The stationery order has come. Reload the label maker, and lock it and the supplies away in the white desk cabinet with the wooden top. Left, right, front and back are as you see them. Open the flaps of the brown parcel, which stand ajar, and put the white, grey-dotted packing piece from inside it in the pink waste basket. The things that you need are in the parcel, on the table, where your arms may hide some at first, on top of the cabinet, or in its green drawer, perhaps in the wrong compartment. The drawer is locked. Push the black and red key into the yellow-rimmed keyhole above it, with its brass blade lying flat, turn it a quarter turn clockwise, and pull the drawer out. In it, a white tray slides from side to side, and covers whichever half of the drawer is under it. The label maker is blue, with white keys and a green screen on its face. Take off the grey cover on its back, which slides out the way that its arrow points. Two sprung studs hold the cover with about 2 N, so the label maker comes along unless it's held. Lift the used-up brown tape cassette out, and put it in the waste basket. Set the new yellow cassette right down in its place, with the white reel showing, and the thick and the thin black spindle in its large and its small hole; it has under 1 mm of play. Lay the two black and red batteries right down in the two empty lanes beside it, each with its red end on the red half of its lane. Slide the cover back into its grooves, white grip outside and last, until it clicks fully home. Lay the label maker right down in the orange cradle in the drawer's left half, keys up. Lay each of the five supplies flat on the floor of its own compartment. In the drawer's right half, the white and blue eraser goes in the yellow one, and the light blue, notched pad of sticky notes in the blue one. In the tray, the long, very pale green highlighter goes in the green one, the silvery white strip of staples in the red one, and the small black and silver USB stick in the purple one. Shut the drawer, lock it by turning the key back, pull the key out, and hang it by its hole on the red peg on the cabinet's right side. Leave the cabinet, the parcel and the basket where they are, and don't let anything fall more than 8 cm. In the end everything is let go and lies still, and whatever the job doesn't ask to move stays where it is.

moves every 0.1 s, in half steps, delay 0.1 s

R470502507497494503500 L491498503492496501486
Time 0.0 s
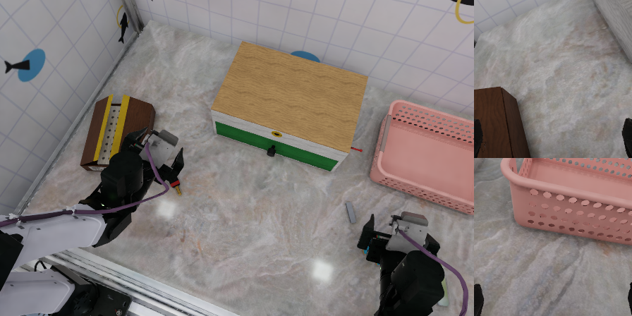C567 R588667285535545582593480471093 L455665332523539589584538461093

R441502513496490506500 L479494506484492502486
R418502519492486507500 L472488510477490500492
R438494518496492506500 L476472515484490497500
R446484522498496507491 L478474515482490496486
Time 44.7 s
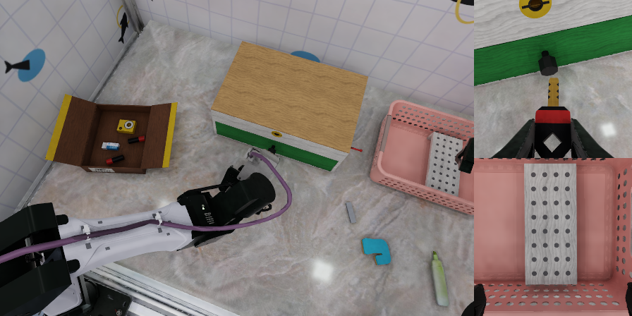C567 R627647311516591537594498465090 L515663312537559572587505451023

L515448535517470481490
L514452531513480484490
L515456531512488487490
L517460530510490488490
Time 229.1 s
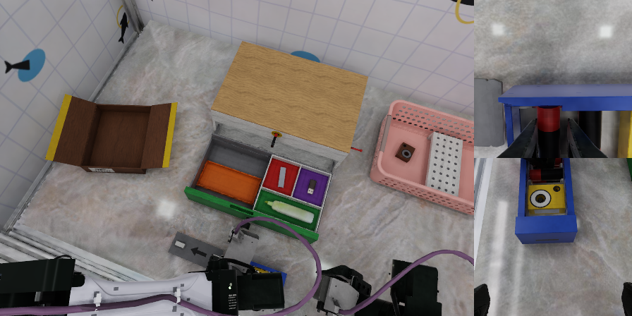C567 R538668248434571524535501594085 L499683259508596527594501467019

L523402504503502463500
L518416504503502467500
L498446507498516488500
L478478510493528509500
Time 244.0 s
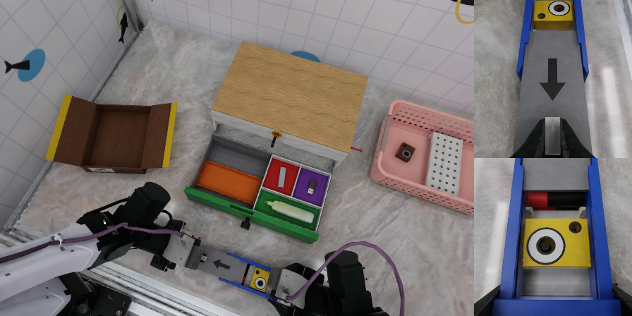C567 R520682252434572523533500595062 L481677264576560474468500405010

L514498493
L519496493
L516496496
L518494496
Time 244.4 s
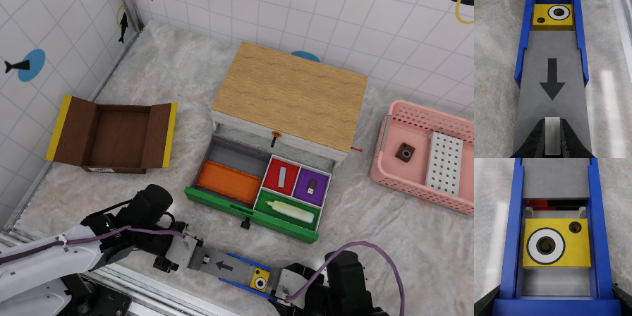C567 R520682252434572523533500595062 L482677264576559474468499405010

L521494494
L519494495
L521492494
L524490496
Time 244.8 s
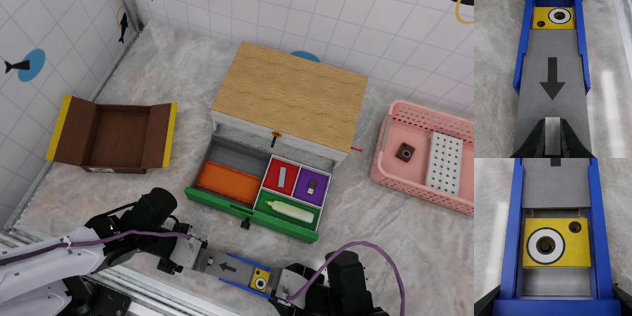C567 R520682252434572522532500595062 L484678263576560474469498405010

L520490497
L524490496
L526488495
L522488496
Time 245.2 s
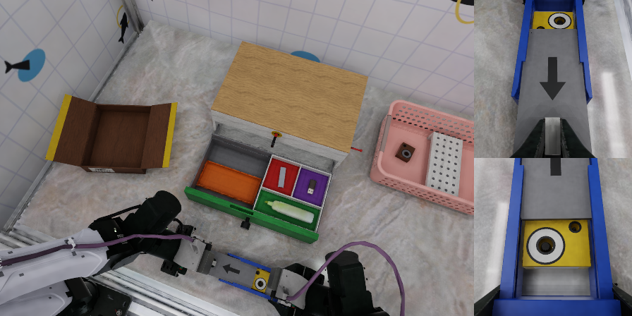C567 R520682252434572522532500595062 L487678262576560474469498405010

L525488497
R499500504 L526486497
R499500504 L525486499
R499500504 L527486499
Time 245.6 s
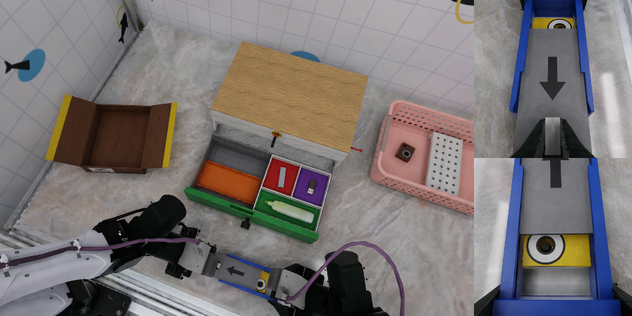C567 R520682251434572522532501595062 L489678261576560474469498405010

R499500504 L529486498
R499500504 L527486499
R499500504 L527486499
R501500504 L529484498
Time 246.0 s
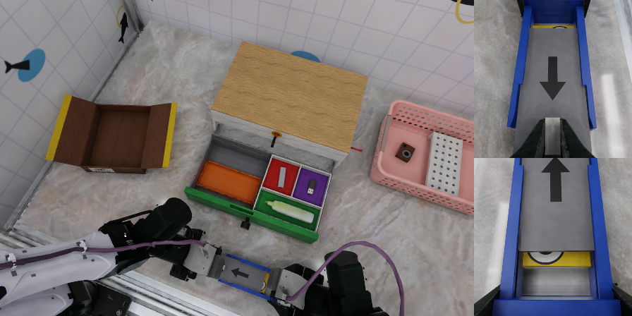C567 R520682251434572522532501595062 L491678260576560474469498405010

R501500504 L527484499
R501500504 L529484498
R501500504 L529484498
R501500504 L533484497501502496500
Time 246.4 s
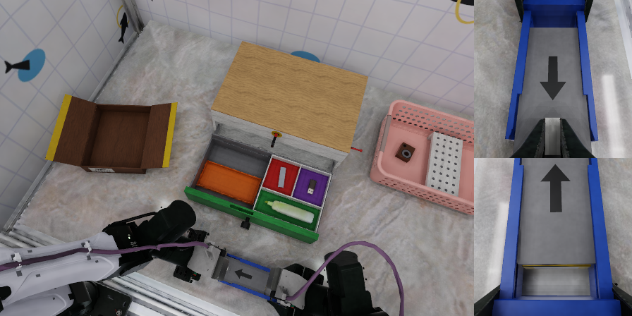C567 R520682251434572522532501595062 L493678259576560474469498405010

R501500504 L531484497500502494500
L528484496500502494500
L528484496502502495500
L528482496502502495500
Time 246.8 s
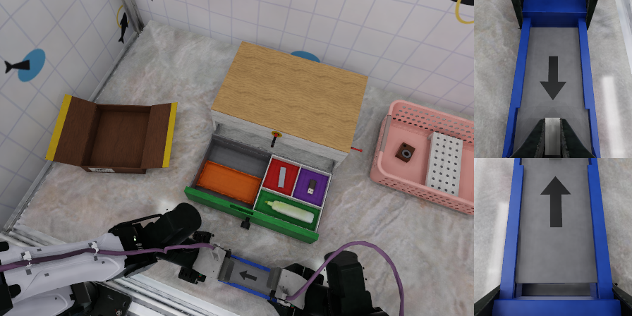C567 R520682252434572522532501595062 L496678259576560474469498405010

L525482497
L519484499501504496500
L517484500501504496500
L517484500501504496500
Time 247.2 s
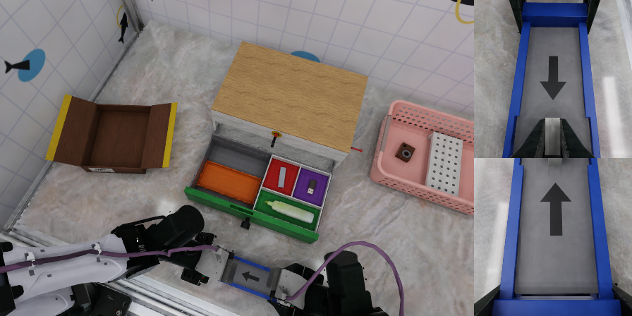C567 R520682252434572522532500595062 L497678258576560475470499405010

L513484500501504496500
L512484498501504496500
L512484498500504494500
L512484498500504494500
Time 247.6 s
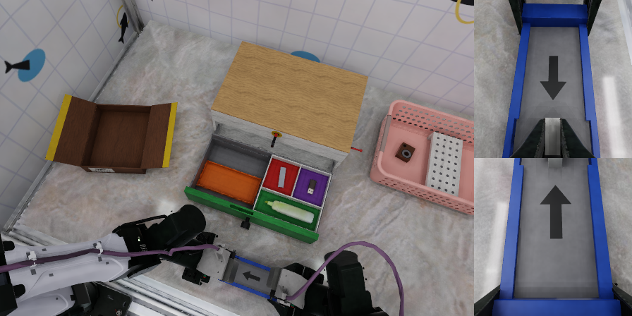C567 R520682252434572523532500595062 L498678258576560475470498405010

L512484498502504493517
L512484498502504493517
R499502496 L509490501502502495510
R500504487494500500490 L496502508
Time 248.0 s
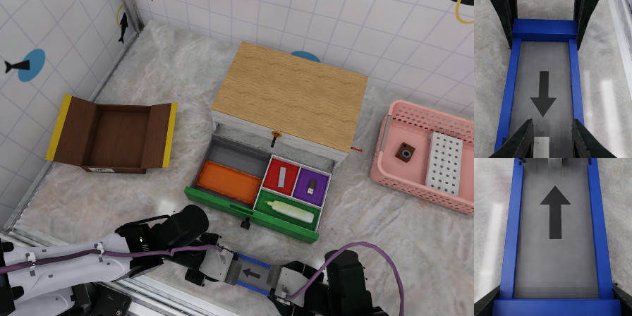C567 R520681254434571525533497594062 L500676257577558472467498406025

R499506485492500501490 L497486510507496495500
R499506485492500501490 L500468511509498490500
R502506487492498501490 L502438512514498480500
R502506487494498500490 L501418515518498472500
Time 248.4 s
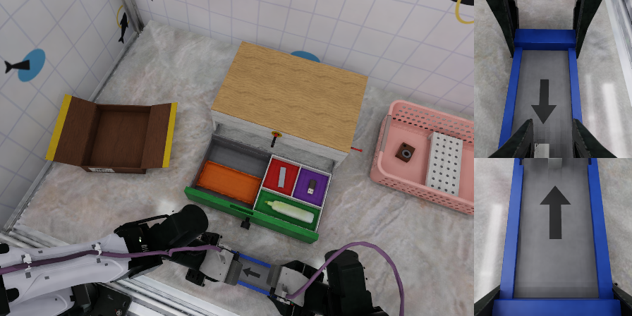C567 R520681254434571525533497594062 L501673257579556473467501406026

R500506487494498500490 L496426512516498475500
R498504490 L490430519512494481507
R499502492 L484434525507490485507
R498502494 L481428530505488485500
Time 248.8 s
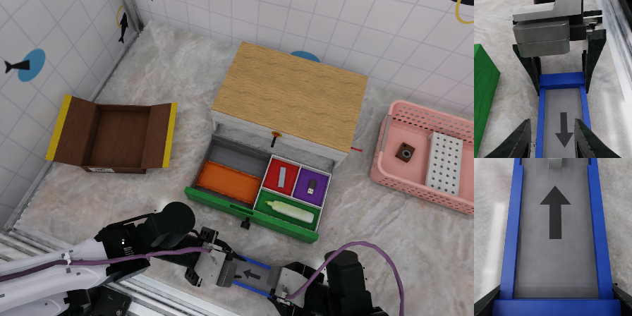C567 R520682253434572524533499594062 L502659259587545477468513406030

R499500496 L484446525503490490500
R497452497 L482436526502490489506
R497404499 L476424528502488487506
R497370503501502502490 L467410531505486483509
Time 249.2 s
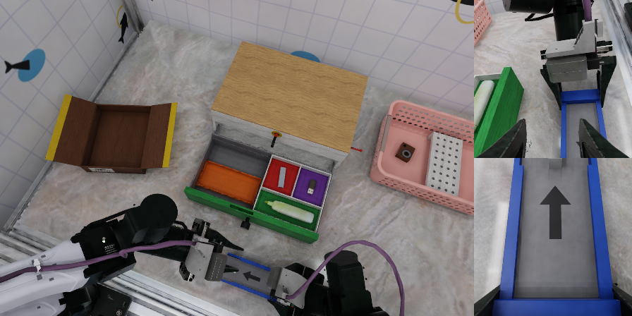C567 R520680251434572521533502594062 L501648263591537482473519405036

R497356510503504503490 L466402529507486478506
R497384510488516509490 L465418526506488481509
R498416507471526515490 L463434522505490485506
R496434512464536519490 L465444521506492487509
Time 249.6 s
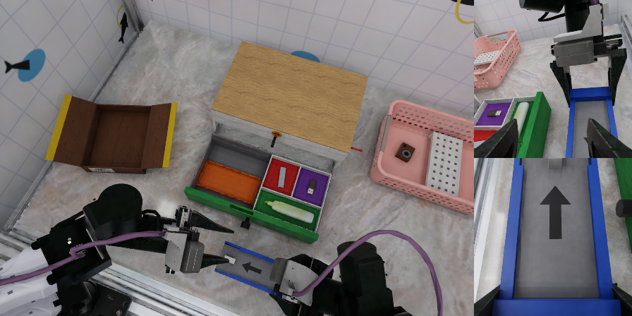C567 R519659255433570525537503593062 L496631267597523489483528405048

R495434521464540524490 L467446521510492486507
R495432532467542525490 L469452520512494485509
R493430539467544527490 L471458519514494486506
R494432541467542527490 L473460520516494486509
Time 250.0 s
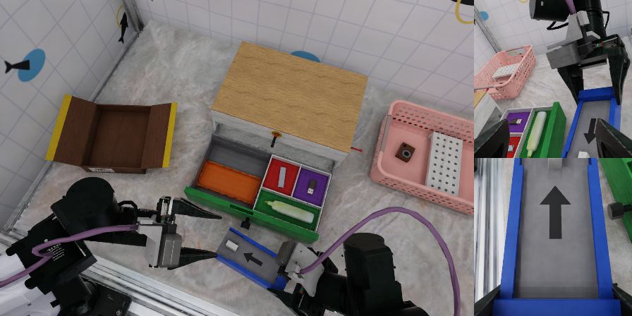C567 R518651258430567525551522583062 L491624270598515492487533406059

R494434541465542528490 L478460521520496484506
R494436541465542528490 L480462522524496483509
R494434541468542529490 L483466523526496484506
R495434540468540529490 L485470523528496483509
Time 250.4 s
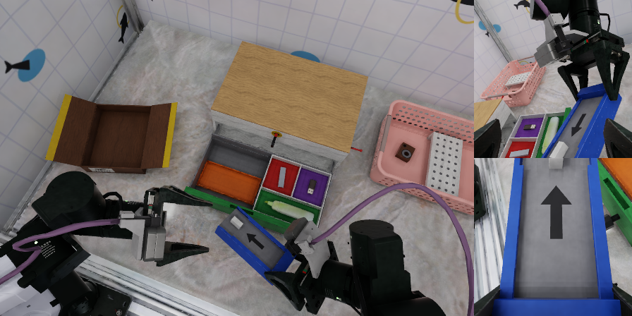C567 R517644263428563527562542566062 L489619273599509493490539408071

R496434542468540529490 L485476524529496485506
R497432544468538529490 L489484528529496487509
R496432542466538529490 L490494531528494490506
R497432539467536531490 L495502532528494490509
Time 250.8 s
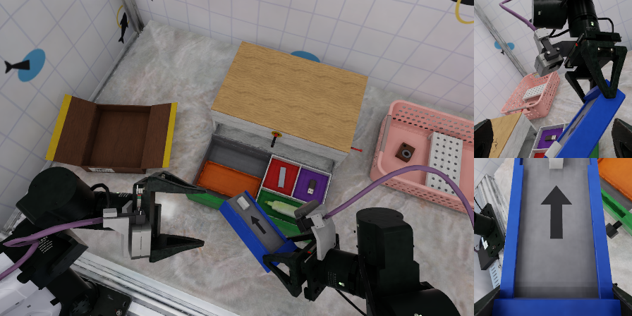C567 R517637267425559529566561545062 L487614275600502494494551414082

R497432539467536531490 L495506532526494490506
R497434537469536531490 L497512533526494490508
R497432539469536531490 L498514535525492493506
R499432539469534531490 L499512532527492492500
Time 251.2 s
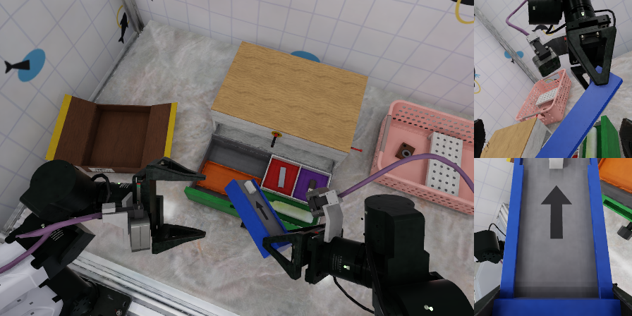C567 R516631271423555531562574524062 L488614279600498493496558419090

R500430540469534531490 L500514534527492492500
R502430540469532531490 L502516535527492492500
R501432538469532531490 L503520537527490492500
R500432536467530531490 L507518536526490490500
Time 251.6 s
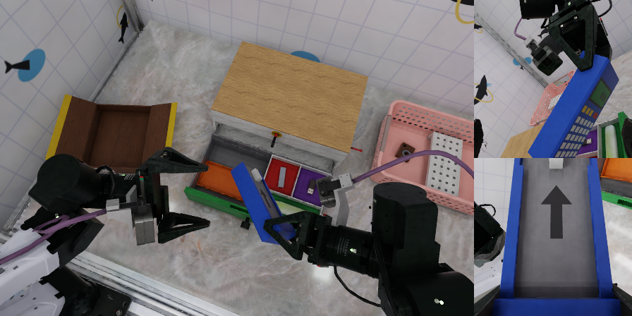C567 R516624275420551533553585499062 L489614283600495492498567426092

R500434536467530531490 L509516535526490490500
R502434535467530531490 L513514536524490491500
R502434533469528531490 L515512535524488489500
R503434533469528531490 L519508534524488489500
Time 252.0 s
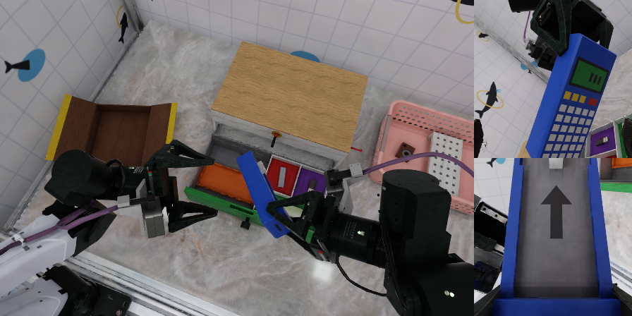C567 R515618278418546534537588471062 L492617288599492492501575434092

R504434535469528531490 L525502533525488487500
R504436535469528531490 L531496533524486485500
R504436535469526532490 L538488535524484483500
R504446528483520523490 L547478536520484484500
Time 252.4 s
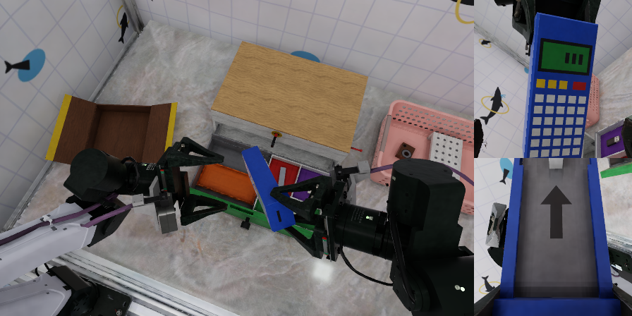C567 R515613280416542534520583448062 L497619290599489490503580440092

R503454526497514514490 L550474533515482488500
R504460524507508508490 L550474531509482490500
R504460524514506503490 L534484530504482494500
R504462524516504503490 L531496531501482497500
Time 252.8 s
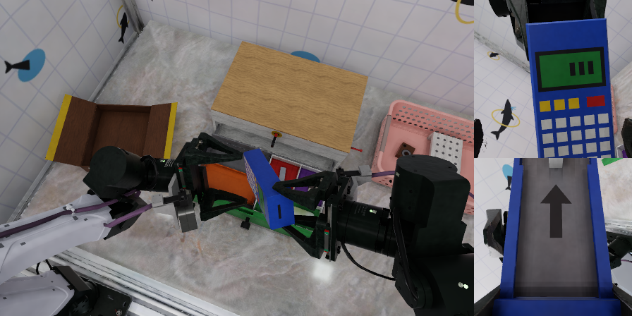C567 R515612281415540534513579440062 L504615290598484488507583445092

R504462524518504502490 L526500531499482498500
R503468520518504502490 L529502528498482501500
R503478514513502502490 L525504529496484501500
R501488508508502499490 L524506530496484501500
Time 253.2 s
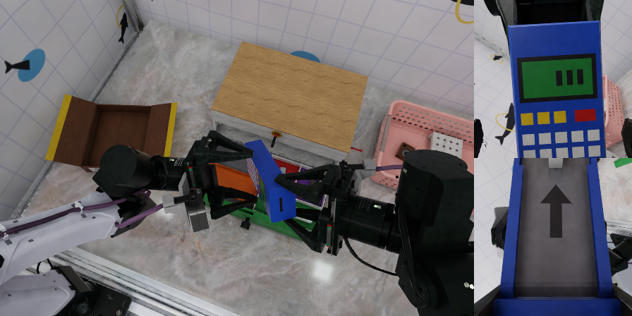C567 R515608283415538537512582443062 L507614291598483489509584447092

R501494504 L524510532495484504500
R501496502 L525512529495484504500
L523512528495484504500
L517514528495484504500
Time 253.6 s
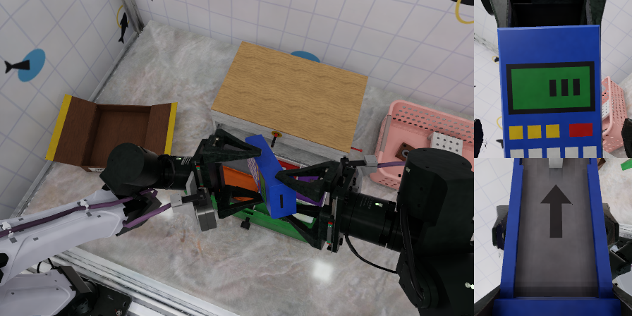C567 R515607283415537538511583445062 L511613291598482489509585447092

L511516530493484505500
L507514530495484504500
L506514528495484504500
L506514528495484504500
